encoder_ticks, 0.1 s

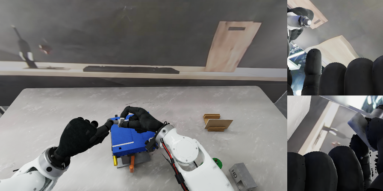R joints -85 -75 62 -96 -1 -4 15, 424 71 259, -19 91 37, -91 -30 28, 7, tips 9 -139 179, 15 -148 178, 2 -129 114, 45 -151 89, 21 -128 75. L joints 85 -22 -40 -114 75 31 50, 380 109 278, 61 -63 -48, 37 -31 88, 29, tips -25 141 205, -24 170 193, -16 130 115, -2 131 104, 11 127 98. Camera 86 -10 711, 72 0 -70, 1 -100 1
1078,1194,2751,955,2035,1999,2220,7,9,-139,179,15,-148,178,2,-129,114,45,-151,89,21,-128,75,3010,1802,1598,750,2900,2397,2612,29,-25,141,205,-24,170,193,-16,130,115,-2,131,104,11,127,98

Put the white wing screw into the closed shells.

1106,1224,2745,954,1996,1976,2248,0,9,-139,179,15,-148,178,2,-129,114,45,-151,89,21,-128,75,2988,1821,1599,761,2911,2310,2612,32,-24,141,205,-24,170,193,-16,130,115,-2,131,104,11,127,97
